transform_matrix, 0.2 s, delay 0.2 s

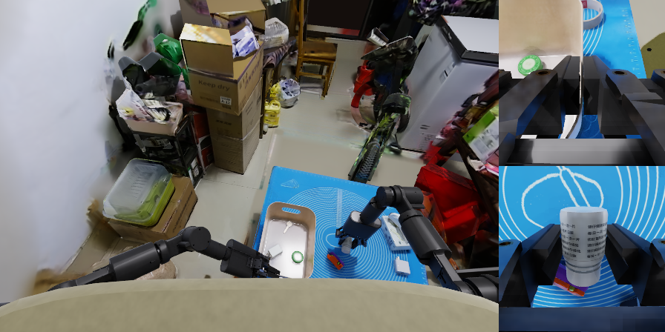R 486 -383 55, 0 0 -100, -35 -94 0, 35. L 355 -84 113, -11 -76 -64, -97 22 -11, 3. Base. Camera 121 0 969, 64 0 -77, 0 -100 0
right matrix: 0.936 -0.351 -0.001 0.486 -0.351 -0.936 0.000 -0.383 -0.001 0.001 -1.000 0.055; gripper: 0.035
left matrix: -0.221 -0.969 -0.106 0.355 -0.605 0.221 -0.764 -0.084 0.764 -0.105 -0.636 0.113; gripper: 0.003
base: 0.000 0.000 0.000

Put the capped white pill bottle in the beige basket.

right matrix: 0.933 -0.359 -0.002 0.485 -0.359 -0.933 -0.001 -0.379 -0.002 0.002 -1.000 0.061; gripper: 0.028
left matrix: -0.222 -0.969 -0.106 0.356 -0.606 0.222 -0.764 -0.084 0.764 -0.106 -0.636 0.113; gripper: 0.000
